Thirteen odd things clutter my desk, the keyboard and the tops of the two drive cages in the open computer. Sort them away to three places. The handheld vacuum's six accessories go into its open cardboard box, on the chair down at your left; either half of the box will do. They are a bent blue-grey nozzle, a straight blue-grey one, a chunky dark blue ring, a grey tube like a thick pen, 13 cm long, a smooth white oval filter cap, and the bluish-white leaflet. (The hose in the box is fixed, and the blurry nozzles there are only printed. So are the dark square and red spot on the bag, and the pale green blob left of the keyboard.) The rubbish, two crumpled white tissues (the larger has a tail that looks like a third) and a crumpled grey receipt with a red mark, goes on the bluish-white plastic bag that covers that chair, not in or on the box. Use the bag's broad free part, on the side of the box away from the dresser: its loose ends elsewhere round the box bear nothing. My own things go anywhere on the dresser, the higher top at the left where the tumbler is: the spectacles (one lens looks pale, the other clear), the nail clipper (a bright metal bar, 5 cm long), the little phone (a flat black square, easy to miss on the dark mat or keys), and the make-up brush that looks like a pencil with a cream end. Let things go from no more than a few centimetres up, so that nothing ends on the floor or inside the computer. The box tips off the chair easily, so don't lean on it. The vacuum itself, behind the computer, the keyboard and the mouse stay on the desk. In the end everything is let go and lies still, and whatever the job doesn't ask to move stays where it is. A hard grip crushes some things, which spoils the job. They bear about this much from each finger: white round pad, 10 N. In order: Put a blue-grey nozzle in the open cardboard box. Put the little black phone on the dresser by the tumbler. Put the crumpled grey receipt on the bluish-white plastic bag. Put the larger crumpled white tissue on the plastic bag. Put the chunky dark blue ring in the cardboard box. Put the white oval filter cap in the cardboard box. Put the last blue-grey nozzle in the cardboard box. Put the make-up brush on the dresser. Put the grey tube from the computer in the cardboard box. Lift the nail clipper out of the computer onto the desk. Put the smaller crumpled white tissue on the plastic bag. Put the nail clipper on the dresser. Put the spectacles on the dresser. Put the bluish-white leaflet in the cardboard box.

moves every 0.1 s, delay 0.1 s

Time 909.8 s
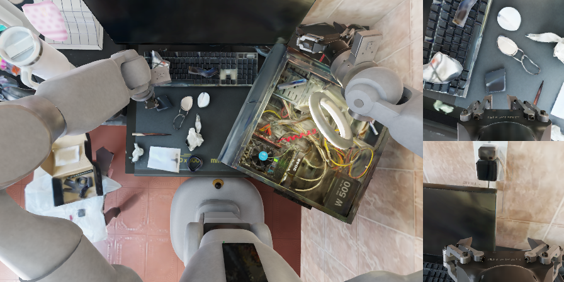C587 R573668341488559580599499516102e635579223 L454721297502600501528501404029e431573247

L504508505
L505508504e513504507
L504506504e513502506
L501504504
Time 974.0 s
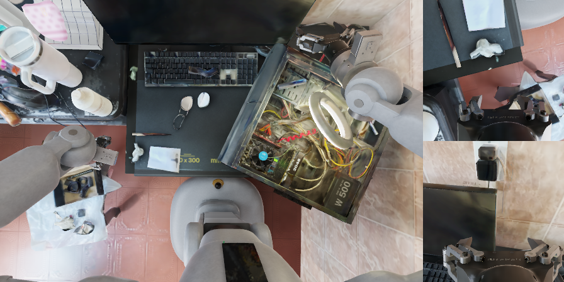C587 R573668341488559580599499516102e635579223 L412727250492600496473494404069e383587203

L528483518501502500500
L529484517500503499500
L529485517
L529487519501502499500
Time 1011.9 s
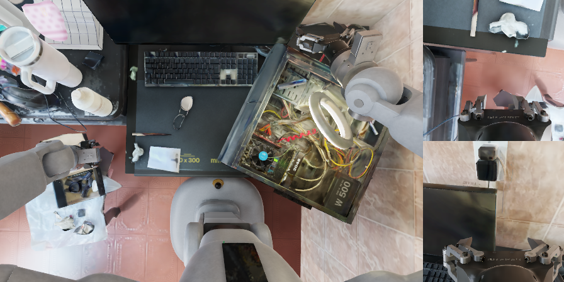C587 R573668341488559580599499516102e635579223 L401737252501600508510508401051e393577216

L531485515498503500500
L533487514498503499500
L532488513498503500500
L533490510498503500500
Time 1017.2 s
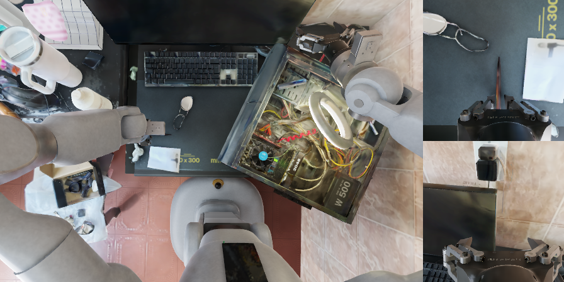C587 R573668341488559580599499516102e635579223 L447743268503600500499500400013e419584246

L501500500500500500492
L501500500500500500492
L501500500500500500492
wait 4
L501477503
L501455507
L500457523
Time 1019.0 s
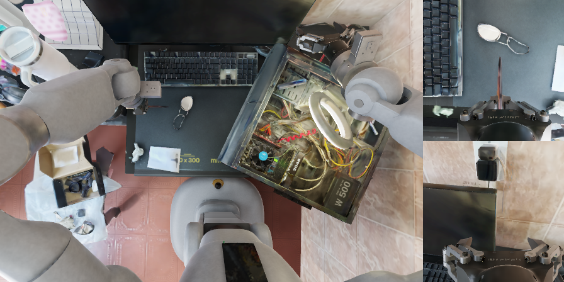C587 R573668341488559580599499516102e635579223 L447723292502600500502500400008e424574244

L494488536
L489489535501498500492
L485489534
L480490531503493501492
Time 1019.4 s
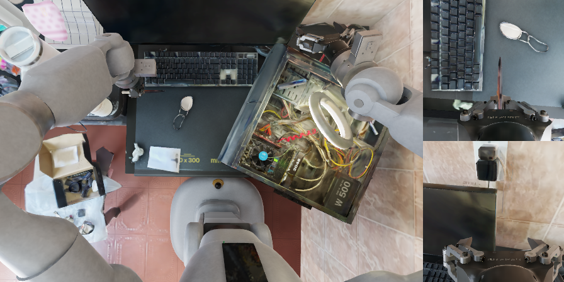C587 R573668341488559580599499516102e635579223 L444718306502600501505500400008e426576247

L476491528504488502492
L471493521504484502492
L467494517504483502492
L465496513504483502492
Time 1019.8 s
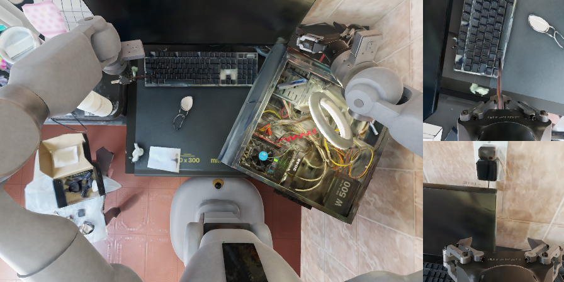C587 R573668341488559580599499516102e635579223 L434715316500600506522506403008e425578247

L465498510504483502492
L464499506504485502492
L464499503504486502492
L464498503503485501492
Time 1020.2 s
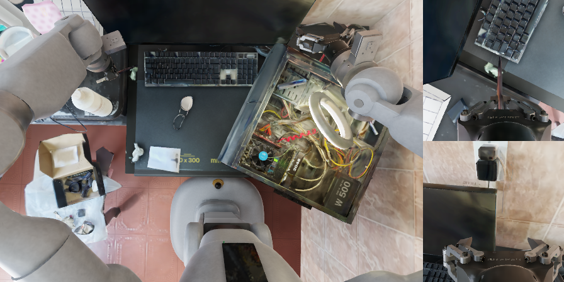C587 R573668341488559580599499516102e635579223 L420715319495599511543512411008e419580245

L464497504503485501492
L463498505504485502492e498499498
L464501503504485502492e501499500
L477499503502492502492
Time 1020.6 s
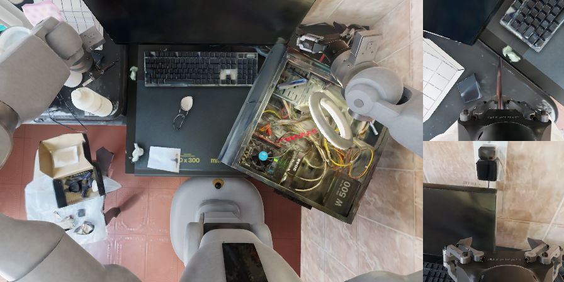C587 R573668341488559580599499516102e635579223 L408715320492599514560516421008e416581243

L485506503501495501492
L486515501501495500492
L485516499501495501492e506508507
L492513501e511504509
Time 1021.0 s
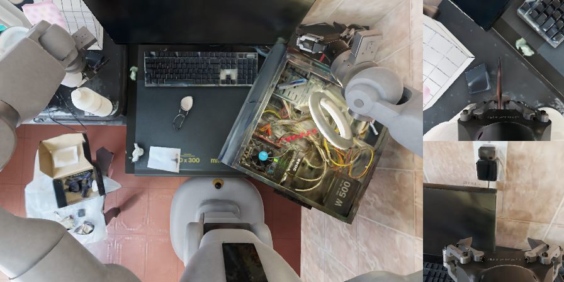C587 R573668341488559580599499516102e635579223 L400719321489598515568519429008e416584244

L497510502
L498510500
L499508500
L500506501e509502506
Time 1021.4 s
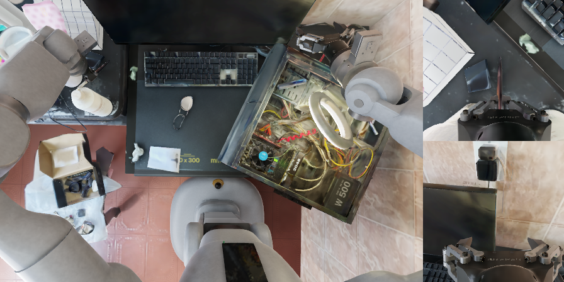C587 R573668341488559580599499516102e635579223 L398723321487598515568520430008e418586247

L501505502e510501506
L498504502
L498505501
L499504501
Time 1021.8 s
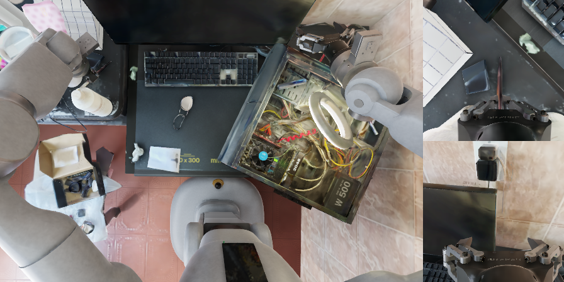C587 R573668341488559580599499516102e635579223 L398726321488598515568520430008e420587248

L500502501
L501500502e505499502
L501499502e505498502
hold
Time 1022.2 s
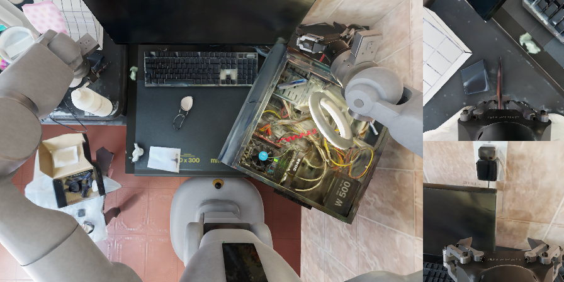C587 R573668341488559580599499516102e635579223 L398727321488598516569520430008e421588249

hold
hold
L501499501500500500516
L501498501500500500516
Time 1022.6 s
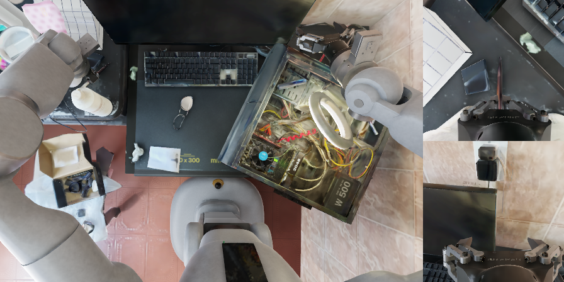C587 R573668341488559580599499516102e635579223 L398727321487598516568520430008e421588249

L500498500500500500514
L499498500500500500505
L506477497
L513455495
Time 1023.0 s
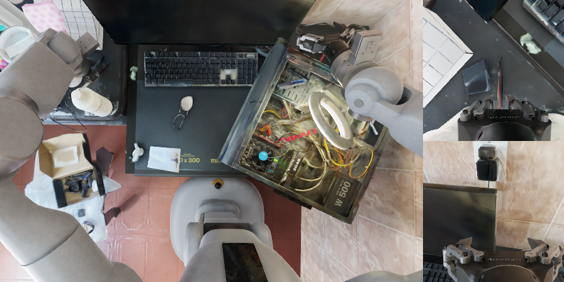C587 R573668341488559580599499516102e635579223 L398725321488598515568520430023e422586249

L524459497e516462490
L532479494500501499500e521474497
L523494491
L521494494
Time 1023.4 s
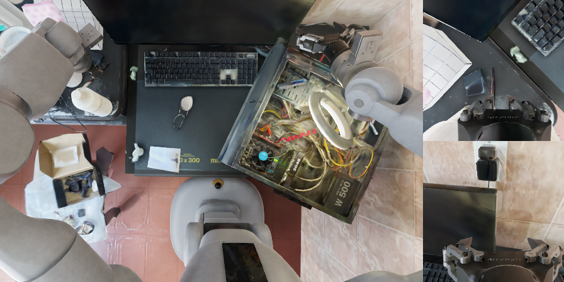C587 R573668341488559580599499516102e635579223 L408712321488598517568520430023e427574246

L528493494500500499500
L538491494
L536491494499501499500e526484501
L536491494e530485502
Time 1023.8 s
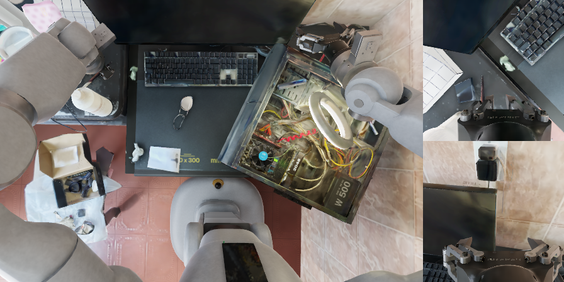C587 R573668341488559580599499516102e635579223 L419708319490598517569519430023e431569244

L533491495500502500500
L532491493
L535492492
L536491494499501499500
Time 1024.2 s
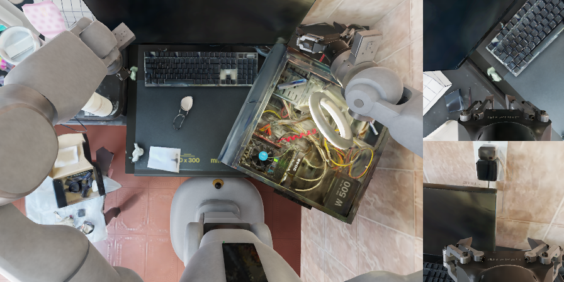C587 R573668341488559580599499516102e635579223 L431705318490598517568519429023e439564244

L535491494499502499500
L534491495e519490497
L535491495500501499500e520490497
L534492494
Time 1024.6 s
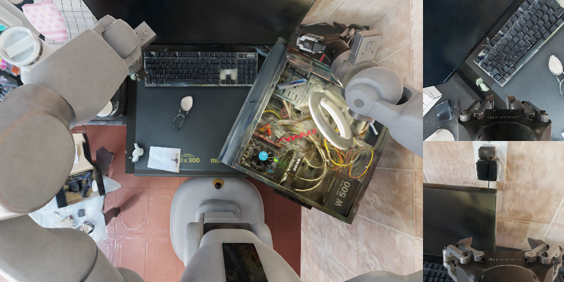C587 R573668341488559580599499516102e635579223 L447701316492598517567518428023e446560243

L534492494
L535492494500501499500
L535492495
L534493494
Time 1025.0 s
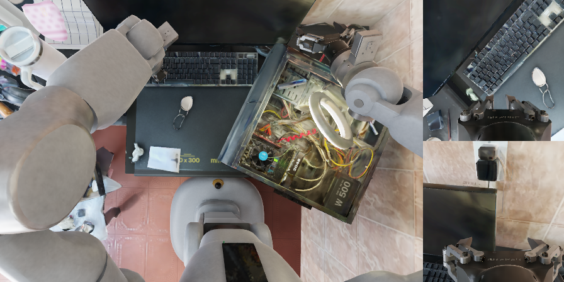C587 R573668341488559580599499516102e635579223 L461697315493598517567517428023e453557242

L536493494500502499500
L535493495e507497498
L533493495e507498499
L536494494500503497500
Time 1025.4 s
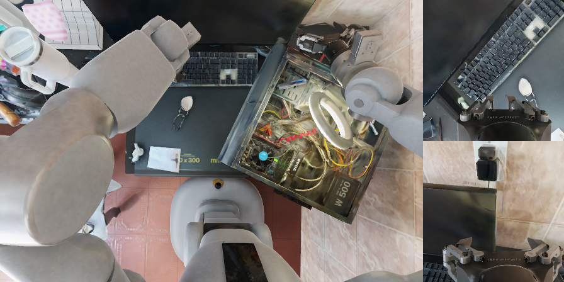C587 R573668341488559580599499516102e635579223 L474694313495598518566517427023e457556241

L536493496501505495500
L535493495501506494500
L537495494501506493500
L536495494501507493500e491501500
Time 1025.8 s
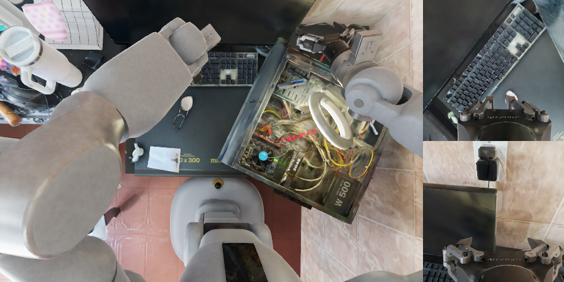C587 R573668341488559580599499516102e635579223 L489691312503598519562514423023e458555240

L536495494501507493500e489502502
L536496494501506493500
L536497493500506493500
L535497494500507493500
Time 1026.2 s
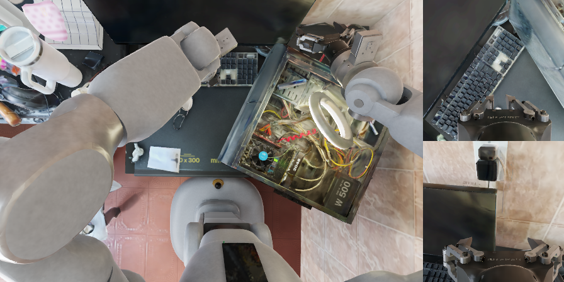C587 R573668341488559580599499516102e635579223 L503689311514597521556509418023e456555240

L536496495501507493500e492506505
L536496495502506493500e490508506
L536497495501506492500
L536498493501507493500
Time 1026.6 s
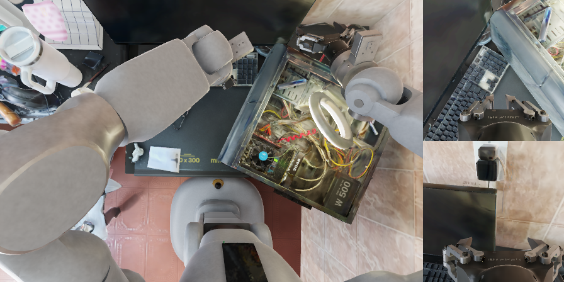C587 R573668341488559580599499516102e635579223 L518687309526594521549506413023e454557242

L535497495501506493500
L537496495501507493500e495512509
L536497495501507493500e493515511
L535496496501506493500
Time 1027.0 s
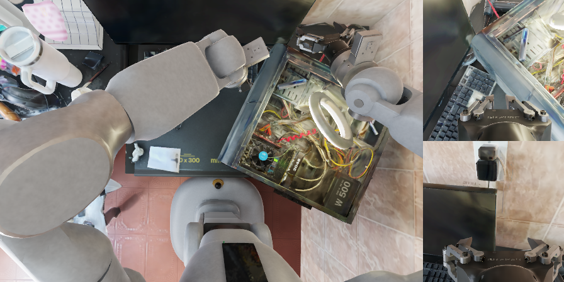C587 R573668341488559580599499516102e635579223 L532686307537591519540503408023e454560244

L536495497501506493500
L537496496501506493500
L536497495501506493500e496518512
L521498496501504496500e491517510
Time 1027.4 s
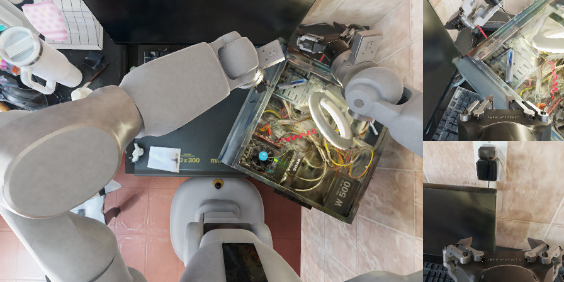C587 R573668341488559580599499516102e635579223 L547684306547586517532501405023e454564248

L517498498500502496500
L520497499501503495500
L522498497501504495500
L514499497500503498500e496512507
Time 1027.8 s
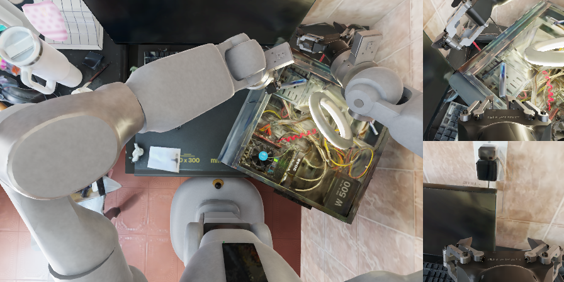C587 R573668341488559580599499516102e635579223 L555683305554583516528501404023e453570251

L511502499e496515508
L509505501500500498500
L508506501
L507505500
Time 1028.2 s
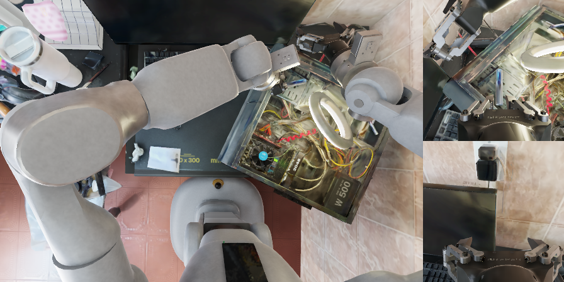C587 R573668341488559580599499516102e635579223 L559685304555582515525500403023e453574253

L507503501
L507502500500501499500e498511505
L506503500e496512505
L504503500
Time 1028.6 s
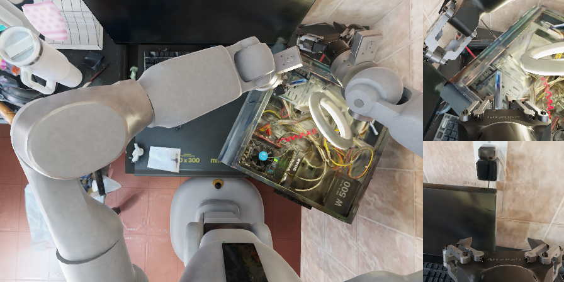C587 R573668341488559580599499516102e635579223 L562686304556581515524501403023e453577255

L504502501
L502501501
hold
hold
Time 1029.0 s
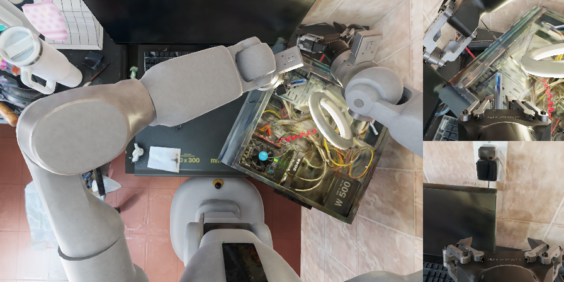C587 R573668341488559580599499516102e635579223 L563687305557581515525500403023e453578255

hold
L506509500500501500510
L510515501500501500510
L511516501499500500508
L506508503e500513505
L504507503e498514505
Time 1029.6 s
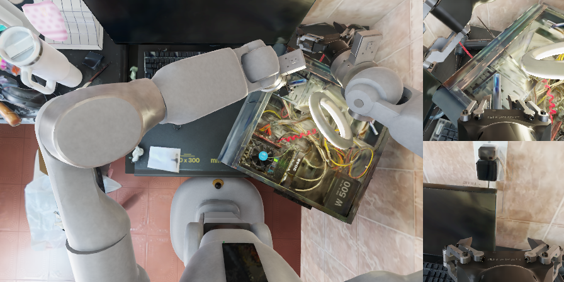C587 R573668341488559580599499516102e635579223 L566692305556581514524500403033e457582257

L505507502
L504507502
L504506501
L504505501
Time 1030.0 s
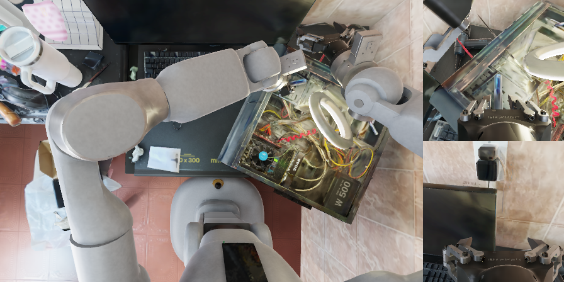C587 R573668341488559580599499516102e635579223 L568694306556581514524500403033e457587259

L504505501e499510503
L504505502e498511503
L503505501
L501502502
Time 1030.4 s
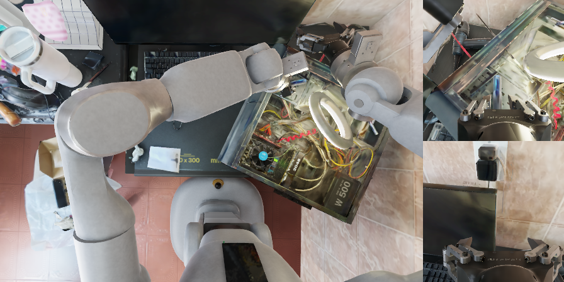C587 R573668341488559580599499516102e635579223 L569697306556581514524500403033e458589260

hold
hold
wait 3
L500500500500500500466
L500500500500500500466
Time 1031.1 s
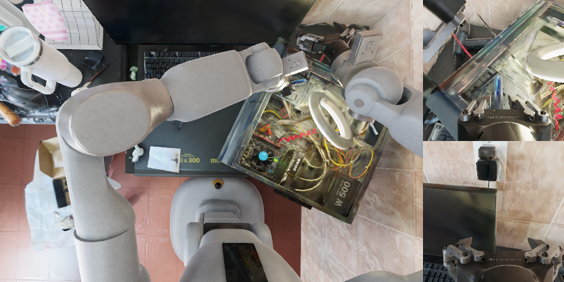C587 R573668341488559580599499516102e635579223 L570697306557581514524500403028e458590260

L500500500500500500477
L500500500500500500484
L500500500500500500484
L500500500500500500484
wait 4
L491479497
L481458494
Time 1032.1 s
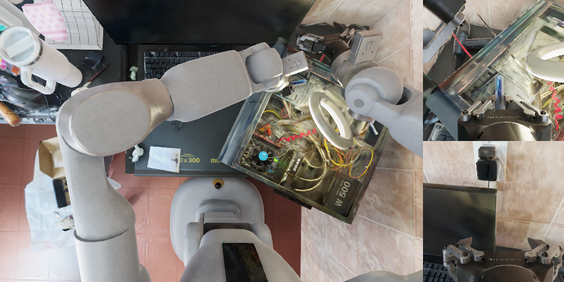C587 R573668341488559580599499516102e635579223 L569696306556582514524500403016e456589259

L474459493501496499490
L471477487500493500490
L469490479499493502490
L469488481500492501490e478474483
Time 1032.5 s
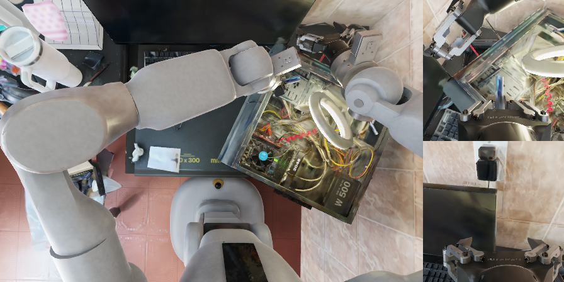C587 R573668341488559580599499516102e635579223 L558684303555581519532501405016e445580255

L469489482499492501490e480471480
L468493483499492502490
L467496485500490501490
L465499484500490501490
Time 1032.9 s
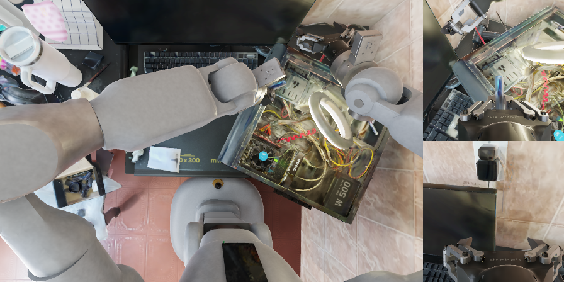C587 R573668341488559580599499516102e635579223 L546679298551582526544501410016e437571248

L466501483499490501490e486479480
L467502485499491501490e490478480
L465504487500492502490
L465507487499491501490
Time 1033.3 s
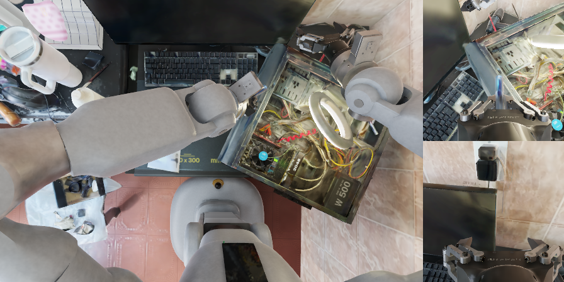C587 R573668341488559580599499516102e635579223 L532679293545583532556502417016e430564241

L467508487499492501490
L466509487500493501490
L467508488500493501490e483496485
L467509487499493500490e483497485
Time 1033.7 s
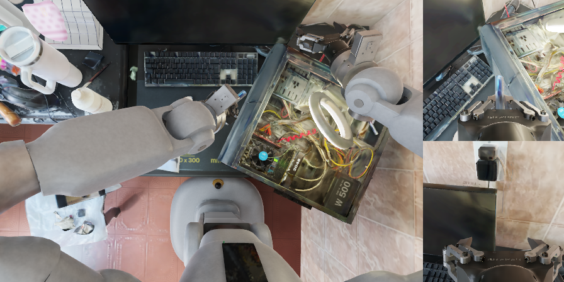C587 R573668341488559580599499516102e635579223 L519682289540584537565503424016e421564235

L467510488499493500490
L467511489499493501490
L468511489500494501490
L467511489500494500490
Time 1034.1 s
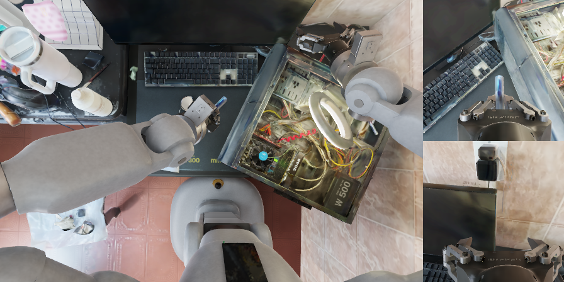C587 R573668341488559580599499516102e635579223 L505686285535585541572503431016e414564230

L468512488499494500490
L469512489499494500490
L468512490500494500490
L468512490500494500490
